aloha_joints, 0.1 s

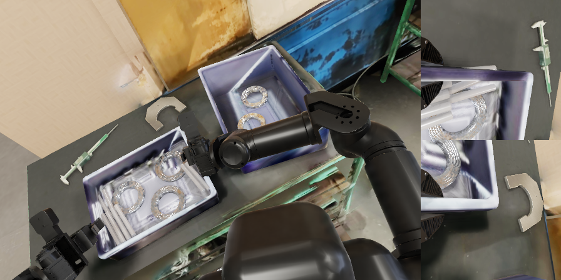R joints 86 -175 -79 -88 -136 1 -58, 532 185 77, 63 31 -71, 26 -95 -19, 20. L joints 47 54 74 -123 122 67 44, 341 514 102, 65 8 -76, 28 -95 13, 19. Camera -3 -1 875, 56 12 -82, -16 -95 -25
[0.829, 0.945, 1.288, -2.140, 2.122, 1.172, 0.760, 0.20, 1.501, -3.055, -1.377, -1.543, -2.377, 0.022, -1.006, 0.22]

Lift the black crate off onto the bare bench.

[0.828, 0.939, 1.268, -2.152, 2.111, 1.167, 0.754, 0.00, 1.509, -3.055, -1.368, -1.546, -2.360, 0.018, -1.012, 0.00]
